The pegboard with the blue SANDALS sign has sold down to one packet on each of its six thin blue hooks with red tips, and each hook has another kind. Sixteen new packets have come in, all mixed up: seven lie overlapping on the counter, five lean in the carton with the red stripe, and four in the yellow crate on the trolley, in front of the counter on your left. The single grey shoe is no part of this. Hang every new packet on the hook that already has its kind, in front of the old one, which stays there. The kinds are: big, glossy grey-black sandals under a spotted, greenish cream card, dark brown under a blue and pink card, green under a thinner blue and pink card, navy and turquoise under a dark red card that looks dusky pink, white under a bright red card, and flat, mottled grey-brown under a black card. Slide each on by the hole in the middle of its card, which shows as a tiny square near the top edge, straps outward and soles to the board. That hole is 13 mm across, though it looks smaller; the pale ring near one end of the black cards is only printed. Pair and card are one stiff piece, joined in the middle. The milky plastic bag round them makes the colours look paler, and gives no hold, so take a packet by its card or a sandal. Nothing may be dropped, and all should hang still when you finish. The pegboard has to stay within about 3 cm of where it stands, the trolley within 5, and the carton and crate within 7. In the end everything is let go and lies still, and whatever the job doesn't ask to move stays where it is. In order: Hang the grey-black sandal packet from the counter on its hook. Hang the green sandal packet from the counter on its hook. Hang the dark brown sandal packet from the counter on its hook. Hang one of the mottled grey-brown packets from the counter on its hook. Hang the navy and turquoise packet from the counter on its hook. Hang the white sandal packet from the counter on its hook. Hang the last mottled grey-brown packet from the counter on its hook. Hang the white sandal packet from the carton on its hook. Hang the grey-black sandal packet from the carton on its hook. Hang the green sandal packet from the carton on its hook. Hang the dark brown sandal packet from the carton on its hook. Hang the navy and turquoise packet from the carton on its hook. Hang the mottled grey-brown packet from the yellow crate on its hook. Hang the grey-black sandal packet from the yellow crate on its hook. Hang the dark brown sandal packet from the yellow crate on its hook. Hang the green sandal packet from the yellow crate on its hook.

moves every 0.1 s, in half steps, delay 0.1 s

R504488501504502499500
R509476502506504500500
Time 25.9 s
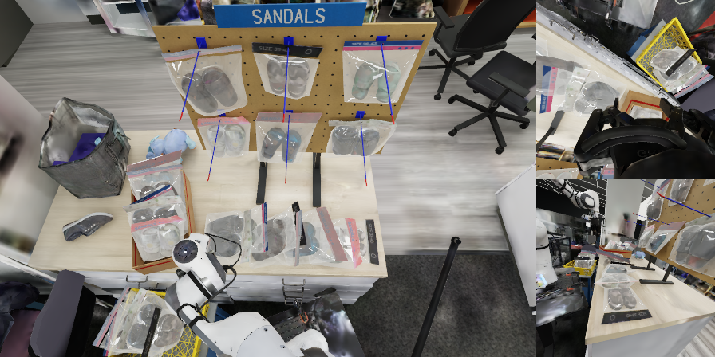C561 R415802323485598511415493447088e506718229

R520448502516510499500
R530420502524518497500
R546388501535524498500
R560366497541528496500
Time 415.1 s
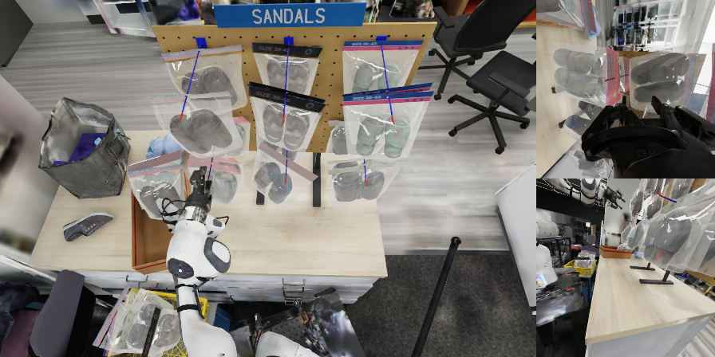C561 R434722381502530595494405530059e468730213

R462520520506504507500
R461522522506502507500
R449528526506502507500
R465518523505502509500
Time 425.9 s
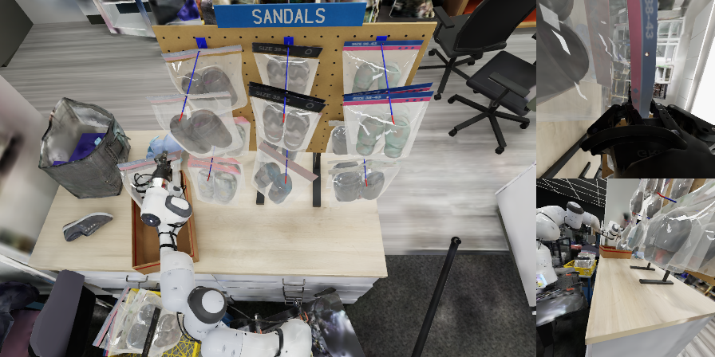C561 R373777440492526596493404526038e432769278

R514358414511508503490e488452405
R523364401513510500490
R529366393513510502490
R541366392511512503490
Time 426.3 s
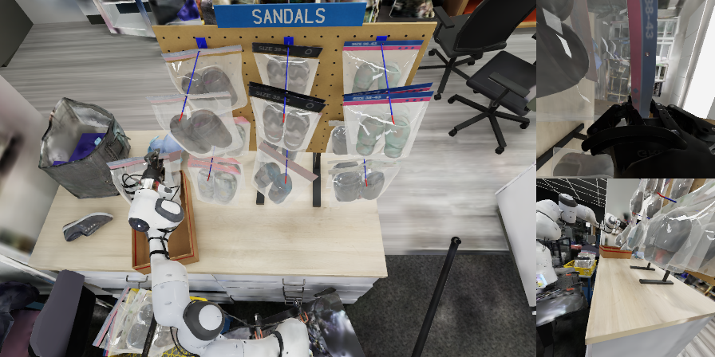C561 R373758428495523597492403522038e432760267

R551364393512512505490
R565364395510512505490
R574364398508514506490
R586368403506514507490
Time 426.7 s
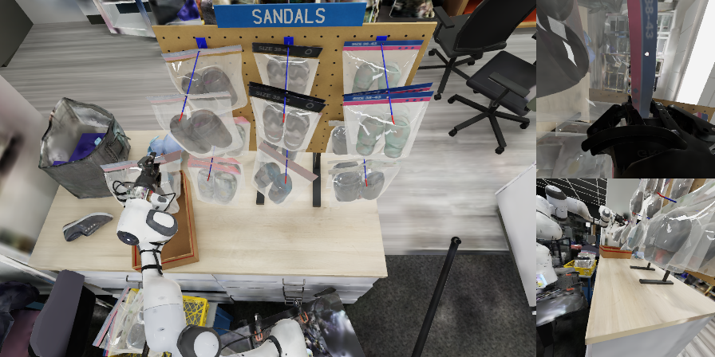C561 R380741412501520598492402520038e432754250

R565396430506510507490
R570396433506508507490e519478432
R581392436506508507490
R598376431509510508490
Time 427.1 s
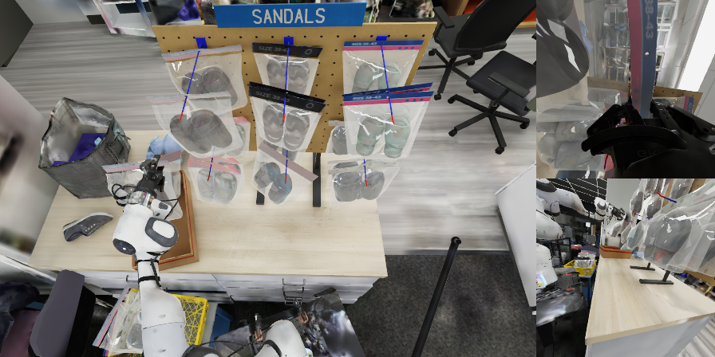C561 R390732403506521598492403521038e436749240

R608366428507508510490
R577392443506504513490
R578392447504502513490
R585388449504502513490
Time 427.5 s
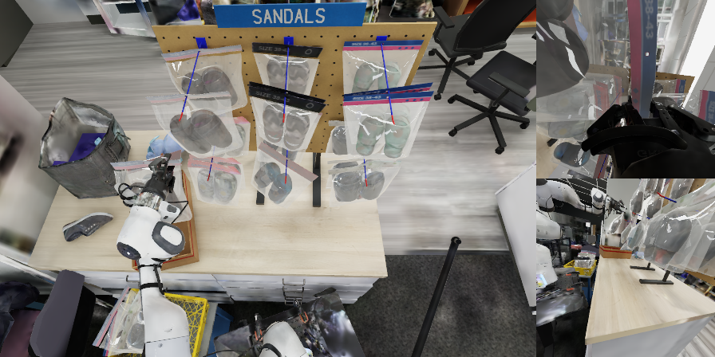C561 R404720396511521597493403522038e440745232

R602372444506502513490
R578388454508502512490
R581386451507500510490
R587382449507500510490
